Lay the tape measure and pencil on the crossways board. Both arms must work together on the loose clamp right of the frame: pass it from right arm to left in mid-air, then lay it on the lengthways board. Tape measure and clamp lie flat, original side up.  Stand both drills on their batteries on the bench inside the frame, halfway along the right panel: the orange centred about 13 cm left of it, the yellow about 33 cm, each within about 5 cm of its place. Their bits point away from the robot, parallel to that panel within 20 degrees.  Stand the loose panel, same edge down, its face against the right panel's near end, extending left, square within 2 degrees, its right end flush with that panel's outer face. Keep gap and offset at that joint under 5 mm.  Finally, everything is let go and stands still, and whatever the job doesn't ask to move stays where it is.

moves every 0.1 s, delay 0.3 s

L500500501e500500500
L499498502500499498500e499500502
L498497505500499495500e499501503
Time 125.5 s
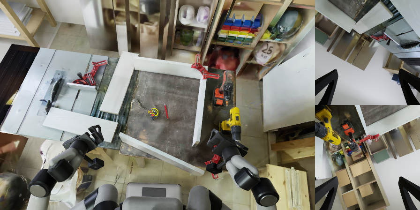C565 R565695305504561580414462533089e597726215 L436697309504565576416543467090e398725218

L496495508500498492500e499502505
L494492510501497489500e499503507
L492490512501497486500e499504508
L490490515501496484500e499505509
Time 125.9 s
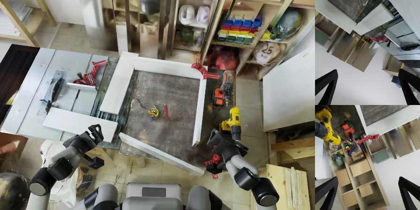C565 R565695305504561580414462533089e597726215 L436698310507566575418547466090e398726219

L489489517501495482500e498505511
L488489519501495481500e498505512
L487488522501495479500e498505514
L486488524500495477500e498505516
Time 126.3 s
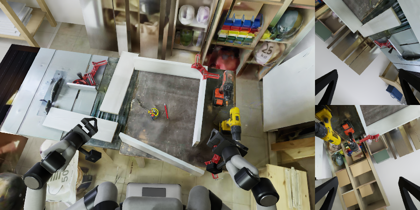C565 R565695305504561580414462533089e597726215 L433695316518564575432564463090e398727223

L486488526499495476500e498505518
L486489528499495476500e498505520
L487491530498495476500e499505520
L488493531497495475500e499505521
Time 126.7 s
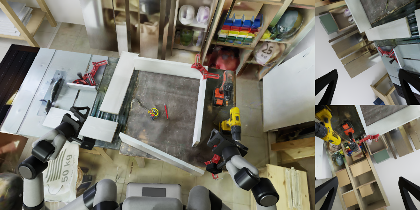C565 R565695305504561580414462533089e597726215 L428692328535556575462582456090e397730230

L490495533496495474500e500504523
L494497535495495475500e501503524
L497500536494495476500e501502526
L502503537493496477500e502501527
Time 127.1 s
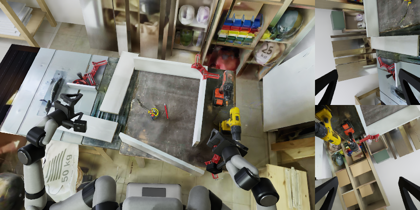C565 R565695305504561580414462533089e597726215 L425692339548548574492586449090e397731237

L506507537491496478500e503499527
L512509537489497480500e503497528
L519511536488497482500e504496529
L525513534487498484500e505495529
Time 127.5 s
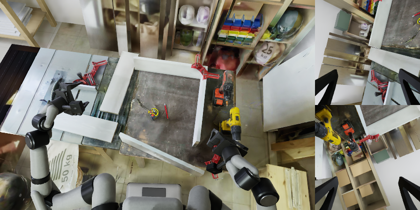C565 R565695305504561580414462533089e597726215 L426696354559540571523575438090e398732247

L530516531487499486500e506494528
L534518528486499489500e507492527
L539520523485499491500e508491527
L542521518485499494500e508489526
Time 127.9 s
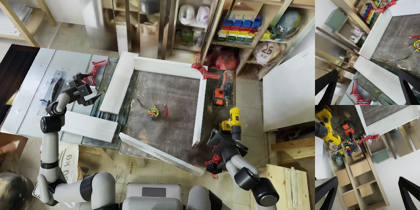C565 R565695305504561580414462533089e597726215 L437705368567539564540554426090e400731258

L543522513485500497500e508488525
L543523508485500499500e509487524
L542523504486500501500e510486522
L540524500486501504500e510485521
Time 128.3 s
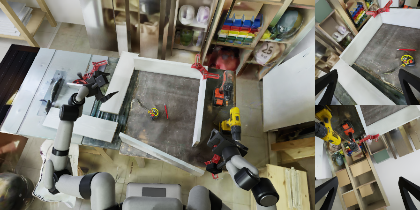C565 R565695305504561580414462533089e597726215 L455717375570547553544530415090e404727268

L536524496487501506500e510485519
L532522493489500507500e509485517
L529521491490500507500e509486515
L524521489490500508500e509487514
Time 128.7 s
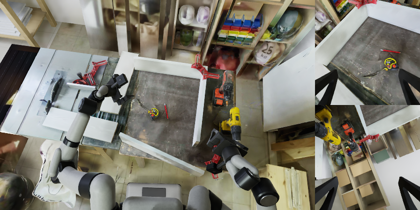C565 R565695305504561580414462533089e597726215 L471730374569560541542513410090e407723275

L520519488492501508500e508487512
L515516489494501508500e507488510
L511514490494500508500e506489509
L508512492495499508500e506491508
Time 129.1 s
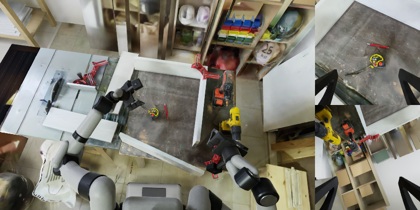C565 R565695305504561580414462533089e597726215 L483741368561573529539504408090e411718281

L505508494497500506500e505492506
L503505496498500504500e503494504
L499503498499499503500e501496502
Le501498501
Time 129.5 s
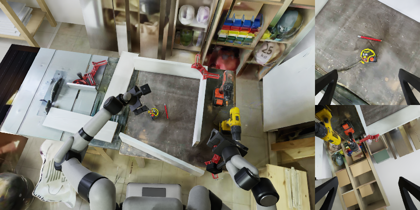C565 R565695305504561580414462533089e597726215 L487746364555580524538502408090e413715283

L499498500
hold
hold
hold
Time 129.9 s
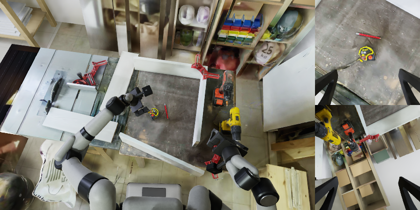C565 R565695305504561580414462533089e597726215 L487748364553581524539501408090e413714284

hold
hold
hold
hold
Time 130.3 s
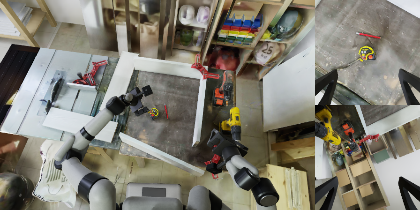C565 R565695305504561580414462533089e597726215 L486747364553582524539502408090e414715284

L500515500
L500530500
L501536498
L501539497
L500534500
L501531500
